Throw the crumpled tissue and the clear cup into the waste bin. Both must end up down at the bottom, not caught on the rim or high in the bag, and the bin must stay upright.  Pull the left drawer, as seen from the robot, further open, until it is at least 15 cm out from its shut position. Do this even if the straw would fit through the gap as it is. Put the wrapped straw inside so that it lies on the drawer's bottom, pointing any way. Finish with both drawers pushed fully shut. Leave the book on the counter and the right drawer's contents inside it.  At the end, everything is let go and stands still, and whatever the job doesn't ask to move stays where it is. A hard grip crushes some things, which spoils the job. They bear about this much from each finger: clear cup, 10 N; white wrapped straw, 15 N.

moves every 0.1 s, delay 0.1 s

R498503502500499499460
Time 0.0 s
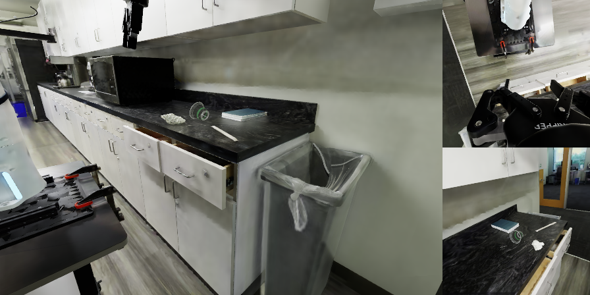C520 R434487413476597498449489586088e347414355

R497505505499498498460
R492512511498495496460
R489519517498492493460
R484527523497488491464
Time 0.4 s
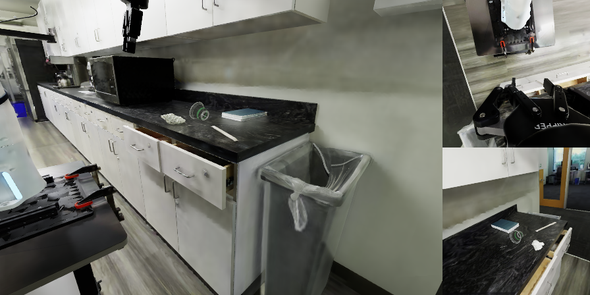C520 R433489415477597496447491584054e346414356

R480531525496486488475
R479532525496485487485
R478533524496485486500
R478532524496486486500
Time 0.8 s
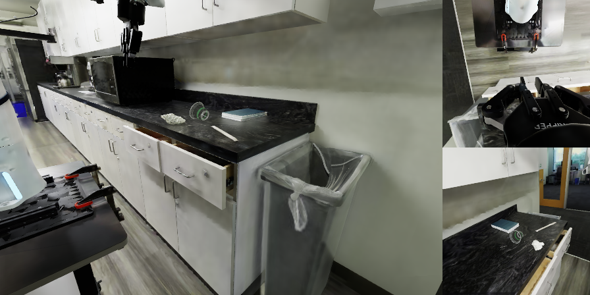C520 R427499425487599490434499575029e345414356

R479532523496487486500
R479532524496487486500
R480532524497487486500
R481531524497487486500
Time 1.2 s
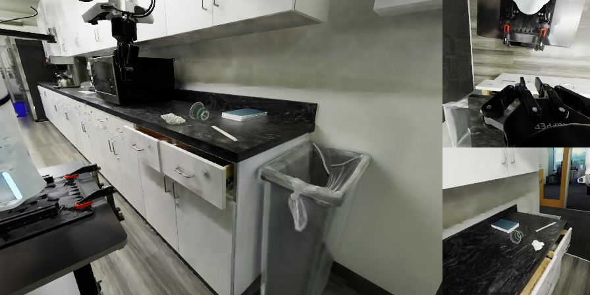C520 R422508432499599485425509566029e343415355

R481531525497486486500
R481532526496486486500
R482532527496486486500
R482534528496487487500
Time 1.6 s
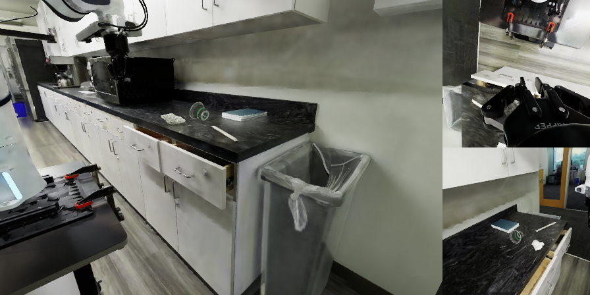C520 R414518441515597483417522552029e343415357

R483534529496487487500
R483534530496487488500
R482534531496486488500
R481535532497486488500
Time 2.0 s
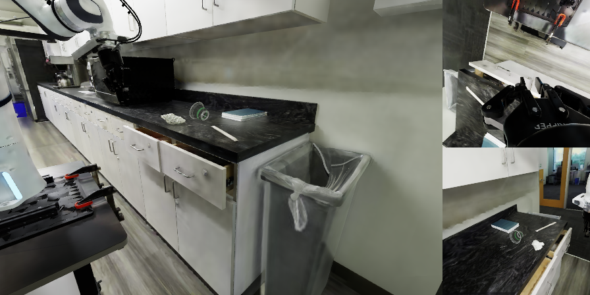C520 R409527449529594482414534538029e345413363

R481535532497486488500
R480535532497486489500
R480536533497486489500
R481535534497487489500
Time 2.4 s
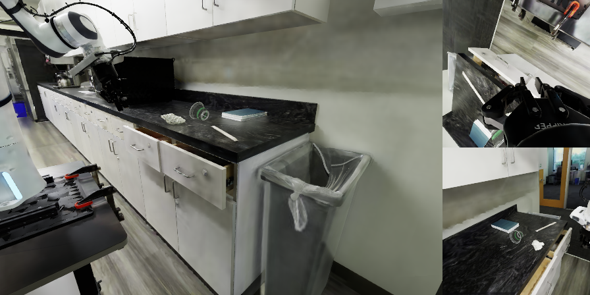C520 R403537457544588483414546522029e350412373

R481534537497487490500
R481535539497487490500
R482535540497488491500
R482536539496488491500
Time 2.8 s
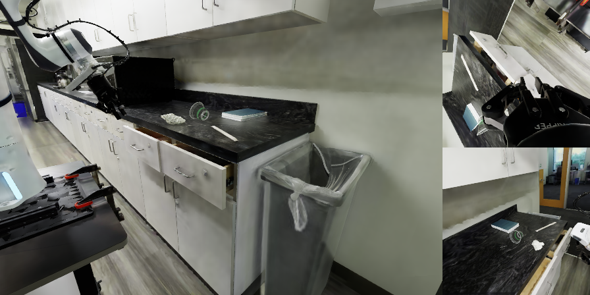C520 R397547466556582489418557507029e358413385

R482536539496489491500
R481536539496489490500
R479536540496488490500
R477536540497488489500
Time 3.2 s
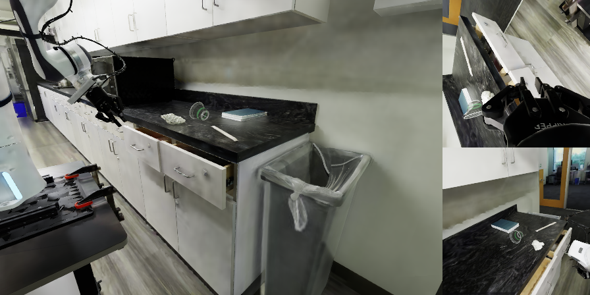C520 R392555473564576493423564495029e367417399

R478536539497488489500
R479536539497488488500
R480537539497488488500
R481537539497488488500
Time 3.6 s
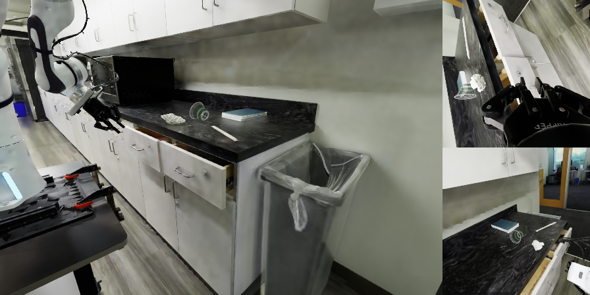C520 R385566484573568501433572480029e373428417

R481537539497487488500
R482535537497488488500
R484531535498489489500
R488525530499491490500
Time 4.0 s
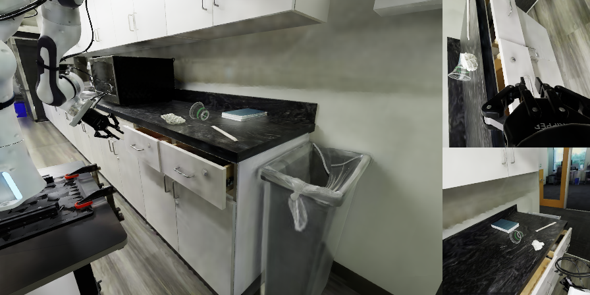C520 R379576493579561508444576468029e372439430

R491519526500493491500
R493514523500494492500
R494511521500495493500
R495508519500495494500
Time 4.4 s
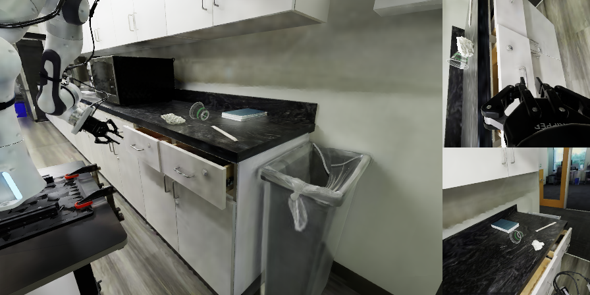C520 R375582498582556513451579463029e369447437

R497506516500496495500
R499503513500496495500
R499502513500496495500
R499502513500496495500
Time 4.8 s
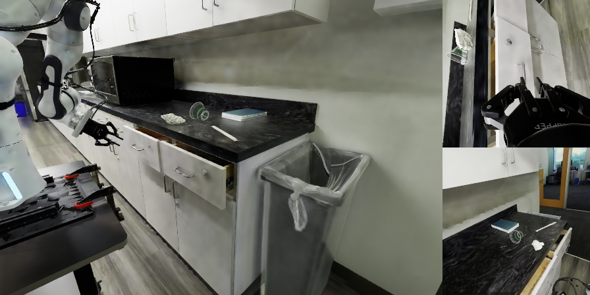C520 R374585500582555515454580461029e367451439

R498502513500496495500
R498502512500497495500
R499500511500497496500
R500499509500498496500
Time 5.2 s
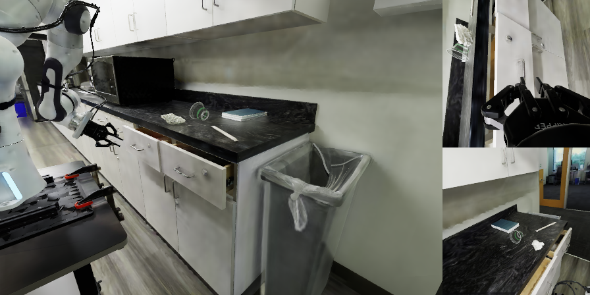C520 R373586501583553517456581460029e366452441

R501497508500498497500
R501496508500498497500
R501496507500498497500
R501496507501499497500
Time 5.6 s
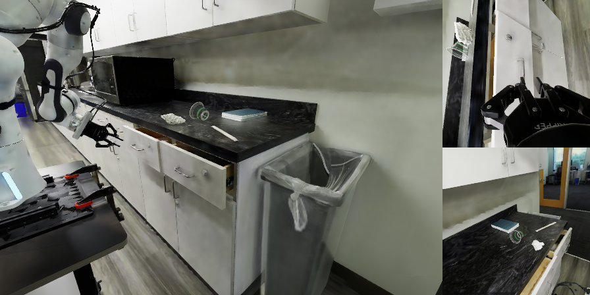C520 R373586502583553517457581459029e366453441

R501497506
R500499504
R500500502
hold
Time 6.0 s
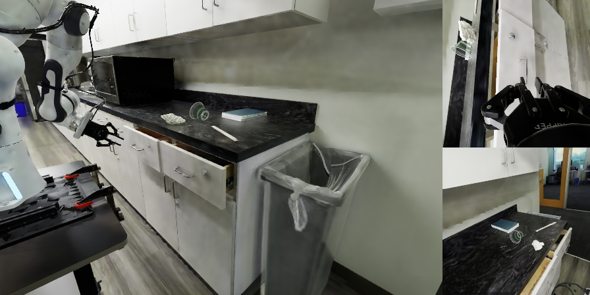C520 R373585503584551518459582460029e365454441

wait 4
R505503501
R510506502
R519512504
R524517505
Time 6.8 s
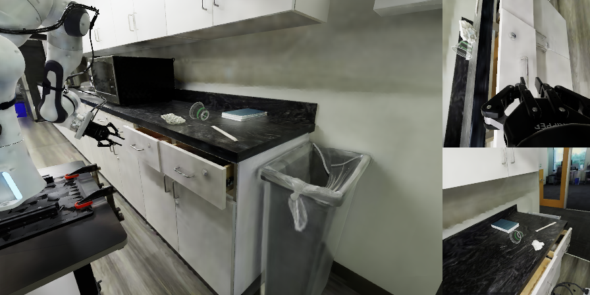C520 R376586504585549518461583460029e365455442

R521517504
R519518504499500503500
R516517503500500504500
R514515503500500504500
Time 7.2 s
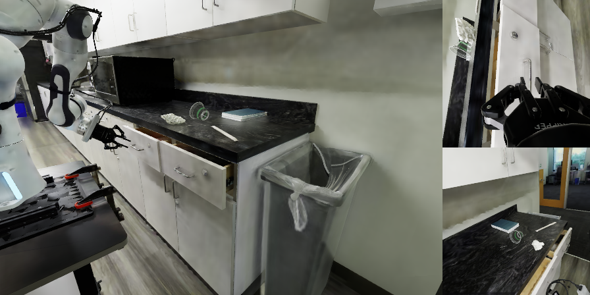C520 R383590505586548518462583459029e367457443

R512514503500500504500
R509512502500501504500
R507511502500501504500
R506510502500501504500
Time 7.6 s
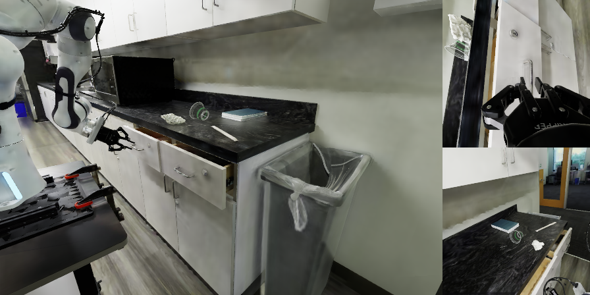C520 R386592506586548518462583459029e368458443

R507510502500500503500
R508511502500500503500
R506510501500500504500
R504509500500500504500
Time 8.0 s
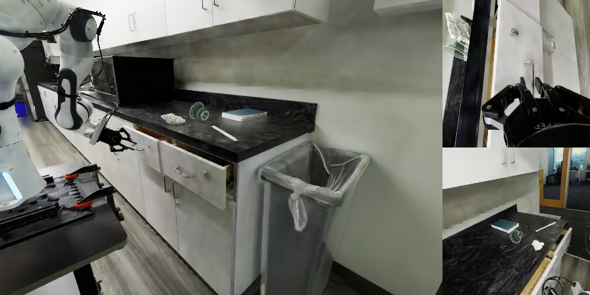C520 R388593507586548518462583459029e369459444

R501507500500501504500
R500506500500501504500
R499506500500501504500
R499506499500500504500
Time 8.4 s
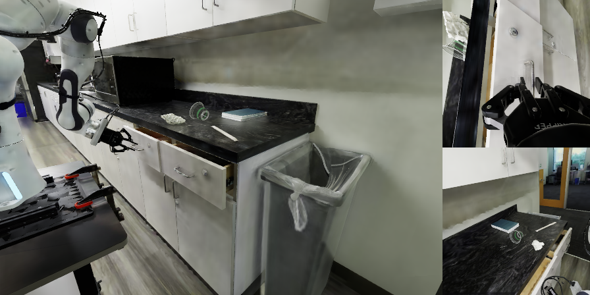C520 R389594507585549518462583459029e369460444

R500505498500500503500
R500503498
hold
hold
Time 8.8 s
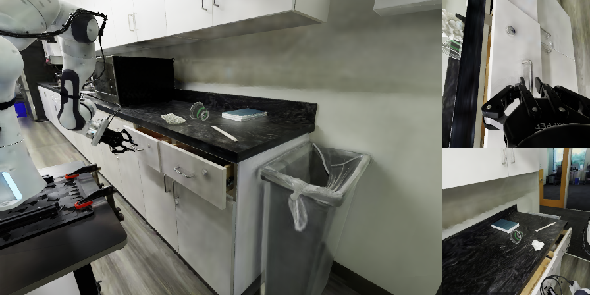C520 R389595507584551518459582459029e370460444

R498499499
R498499499
R499499498
R501499498
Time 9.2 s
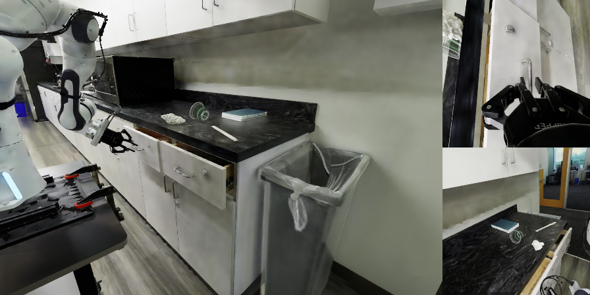C520 R388595507584551518459582459029e370460444

R501499498
R501498499
R501498499
R501498500
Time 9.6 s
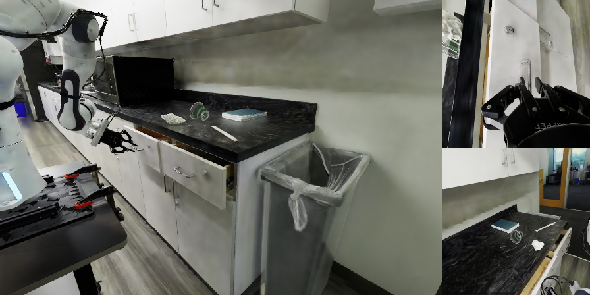C520 R389595507584551518459582459029e370460444

R500498500
R500498500
R500498500
R500498500
R501498500
R501498500
R500498500
R500498500
R501498500500500500471
R501498500500500500471
R500498500500500500474
R500498499500500500484
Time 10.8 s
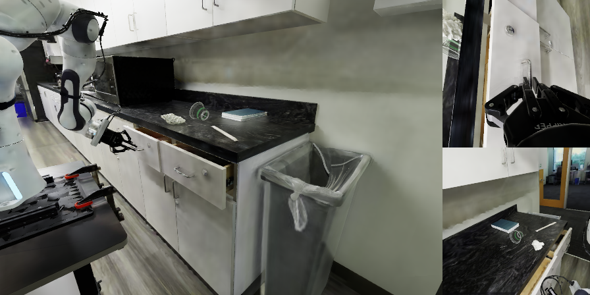C520 R388595507584551519459582459009e370460444

R501498500500501499491
R501498500500501499491
R501498500500501499491
R501498500
R501498500
R501498500
R501498500
R498498497
R495498494
R488498486
R480498479
R470498469
R463498461
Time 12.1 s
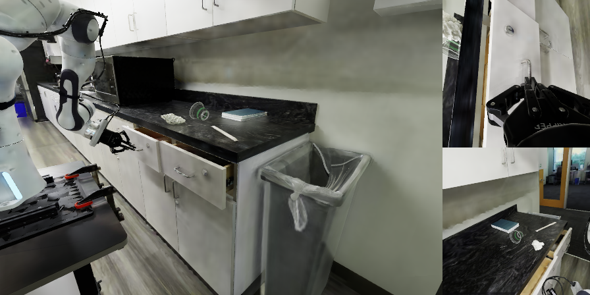C520 R386595504584551518459582460009e369459444

R459498457
R457498455
R459498457
R464498462
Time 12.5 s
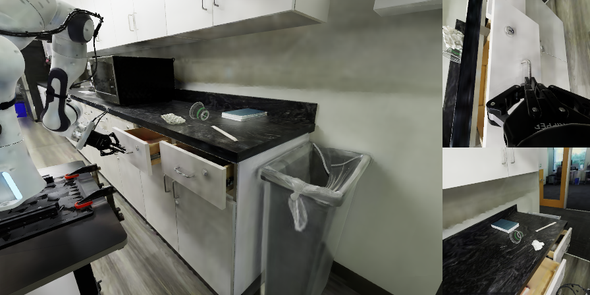C520 R376595494585550518460582460009e365458444

R470498468
R476498474
R481498479
R484498482
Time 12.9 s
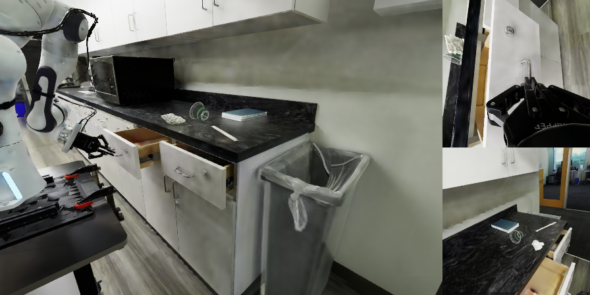C520 R368595486585550518460582460009e361457443

R486498484
R487498485
R489498487
R488498487
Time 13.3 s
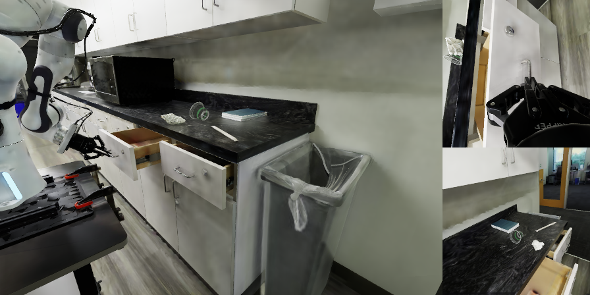C520 R366595484585550518460582460009e360457443

R488498486
R487498486
R489498487
R490498489
